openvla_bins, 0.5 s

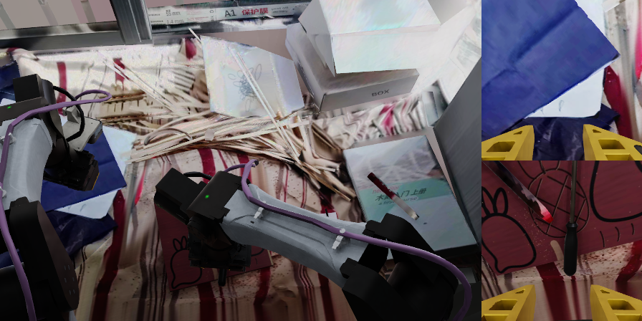R -38 173 801, -5 49 87, 100 9 0, 35. L -305 31 856, -3 34 94, 96 27 -7, 31. Camera 864, 0 -48 -88

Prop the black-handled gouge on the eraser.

128 128 128 129 129 127 99 117 134 123 127 128 128 84
